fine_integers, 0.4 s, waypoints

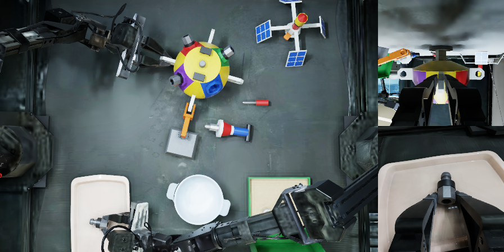R -182 222 21, 14 89 -43, 99 -14 3, 23. L 225 70 64, -27 -91 -31, 96 -28 0, 8. Camera -2 2 907, 8 1 -100, 0 -100 -1
-18211,22178,2079,-16433,-14549,-10702,2268,22527,6957,6427,16755,12604,-12158,797

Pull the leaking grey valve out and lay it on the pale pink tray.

-18027,22350,1936,-16457,-14435,-10721,0,22516,6958,6433,16763,12599,-12171,0
